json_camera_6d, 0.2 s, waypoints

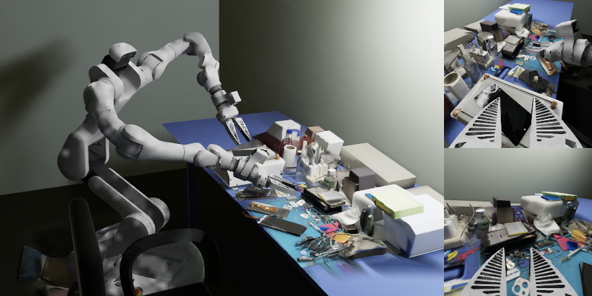R 275 160 1782, 92 38 9, -5 34 -94, 47. L 91 -35 2003, 47 87 -14, -69 26 -68, 61. Camera 841, 0 -94 -34
{"right": {"position": [0.275, 0.160, 1.782], "rotation": [0.390, -0.860, -0.330, -0.053, 0.337, -0.940], "gripper": 0.047}, "left": {"position": [0.091, -0.035, 2.003], "rotation": [0.559, -0.416, -0.717, -0.685, 0.256, -0.682], "gripper": 0.061}}

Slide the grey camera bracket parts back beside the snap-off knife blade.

{"right": {"position": [0.288, 0.174, 1.784], "rotation": [0.402, -0.852, -0.336, -0.063, 0.340, -0.938], "gripper": 0.047}, "left": {"position": [0.091, -0.035, 2.003], "rotation": [0.559, -0.416, -0.717, -0.684, 0.256, -0.683], "gripper": 0.062}}
